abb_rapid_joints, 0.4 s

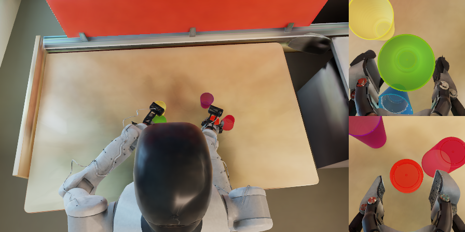R joints -89 -86 76 -108 -98 41 54, 440 -250 90, 67 -34 -65, -45 -89 1, 72. L joints 59 -63 -40 -99 55 9 -51, 448 40 95, 51 -41 -75, -62 -78 1, 80. Camera 6 -10 1323, 36 -2 -93, -6 -100 0
T_ROB_R: MoveAbsJ [-89.4,-86.3,75.7,-108.1,-98.3,41.4,53.7], vmax, fine, tool0;
T_ROB_R: g_MoveTo 72.1;
T_ROB_L: MoveAbsJ [59.1,-63.3,-40.2,-99.0,55.5,8.9,-51.0], vmax, fine, tool0;
T_ROB_L: g_MoveTo 79.7;

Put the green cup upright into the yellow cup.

T_ROB_R: MoveAbsJ [-90.9,-86.5,79.2,-123.3,-106.9,35.3,68.7], vmax, fine, tool0;
T_ROB_R: g_MoveTo 102.3;
T_ROB_L: MoveAbsJ [52.7,-65.1,-46.7,-104.1,53.1,8.5,-63.8], vmax, fine, tool0;
T_ROB_L: g_MoveTo 69.3;
